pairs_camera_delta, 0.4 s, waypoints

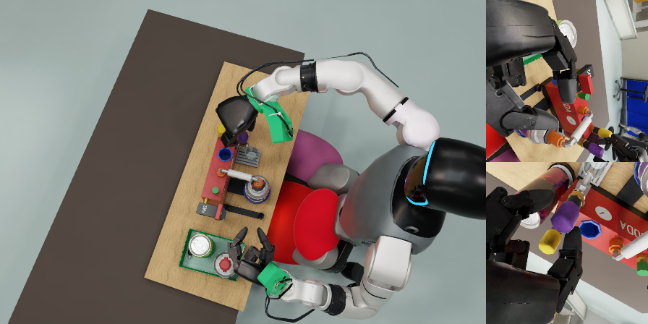R -2 -68 972, 1 24 97, -68 71 -17, 37, tips 2 62 134, 0 109 127, -42 41 60. L 21 160 884, 4 -94 34, 100 4 -1, 21, tips 5 -71 129, 1 -100 124, -42 -41 59. Camera 1110, 0 -26 -97

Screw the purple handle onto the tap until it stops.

R: position x=+0 y=+1 z=-2 rotation rx=-0.8 ry=+0.0 rz=+0.5 grip=+7 thumb thumb_x=+0 thumb_y=+1 thumb_z=+0 index index_x=+0 index_y=-1 index_z=+0 middle middle_x=+0 middle_y=+0 middle_z=+0 | L: position x=+0 y=+0 z=+0 rotation rx=+0.1 ry=-0.1 rz=-0.1 grip=+5 thumb thumb_x=+0 thumb_y=+0 thumb_z=+0 index index_x=+0 index_y=+1 index_z=+0
